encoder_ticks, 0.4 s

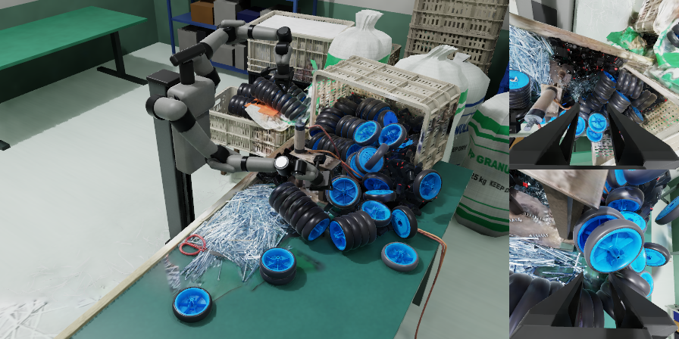R joints -10 -25 -8 -82 -77 -3 -78, 598 115 179, 26 58 -77, 91 11 39, 41. L joints -109 97 -87 -101 -17 -79 -73, 232 392 424, 9 16 -98, -26 96 14, 44. Camera 1174 -1282 1287, -46 69 -56, 83 56 0
1931,1761,1958,1118,1177,2014,1159,41,811,3153,1059,895,1859,1148,1214,44

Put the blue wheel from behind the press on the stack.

1935,1762,1944,1125,1221,2102,1162,42,811,3153,1059,895,1859,1148,1214,44
